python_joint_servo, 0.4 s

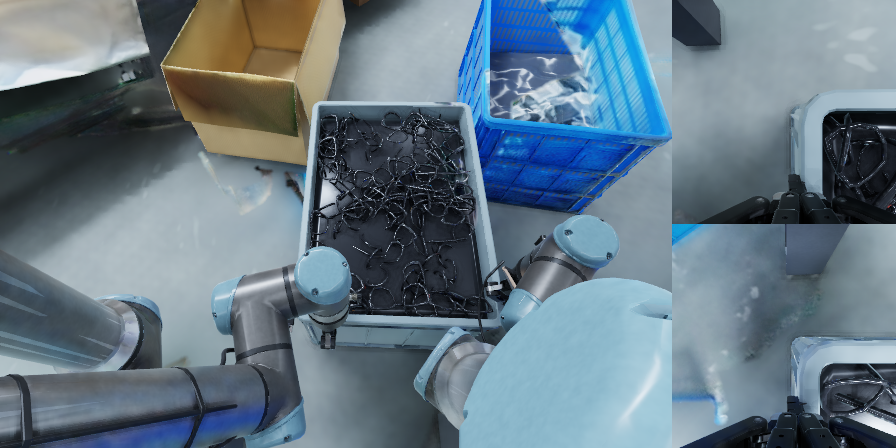R joints 51 -101 158 -148 -90 -37, 262 -351 354, 0 -1 -100, 4 100 -1, 0. L joints 15 -85 144 -149 -90 17, 212 17 352, -1 1 -100, 100 -3 -1, 0. Camera 52 -19 1126, 45 3 -89, 1 -100 -3
right.servo_j([0.888, -1.757, 2.765, -2.586, -1.579, -0.645])
right.gripper.move(0.000)
left.servo_j([0.263, -1.487, 2.521, -2.597, -1.577, 0.293])
left.gripper.move(0.000)

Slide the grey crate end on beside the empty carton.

right.servo_j([0.912, -1.765, 2.766, -2.574, -1.572, -0.610])
left.servo_j([0.287, -1.498, 2.535, -2.603, -1.574, 0.329])
